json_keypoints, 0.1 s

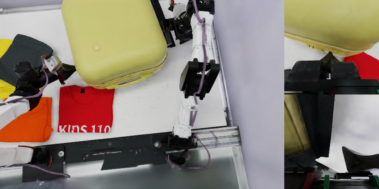R 453 -338 100, 17 37 -91, 26 -91 -32, 88. L 370 107 113, 49 -84 -25, -86 -51 2, 0. Camera 66 -159 885, 20 -2 -98, -10 -100 0
{"right": {"points": [432.9, -382.9, 209.9, 439.0, -289.2, 117.8, 467.2, -387.4, 83.0]}, "left": {"points": [311.7, 207.7, 143.2, 361.7, 102.3, 113.0, 378.9, 112.5, 112.6]}}

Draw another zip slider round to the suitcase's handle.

{"right": {"points": [408.7, -384.8, 208.2, 415.2, -295.8, 111.4, 421.6, -398.6, 77.9]}, "left": {"points": [313.5, 208.5, 143.2, 366.0, 104.6, 112.1, 382.9, 115.2, 111.8]}}
